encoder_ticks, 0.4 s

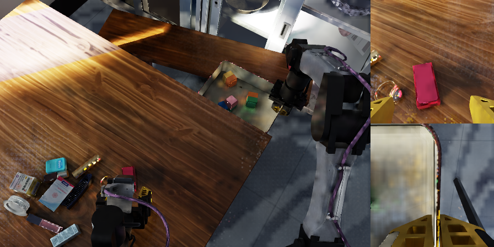R joints -24 139 104 -60 -2 29, 399 -394 -32, -7 7 -99, -79 -61 1, 2. L joints -24 69 11 27 -3 0, 284 111 70, 79 -31 -52, -37 -93 -1, 66. Camera 70 39 812, 41 -15 -90, -33 -94 0
1780,3634,3230,1367,2021,2381,2,1773,2829,2169,2350,2019,2042,66

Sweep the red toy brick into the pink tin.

1782,3641,3239,1356,2017,2381,0,1757,2960,2129,2602,1956,2006,64
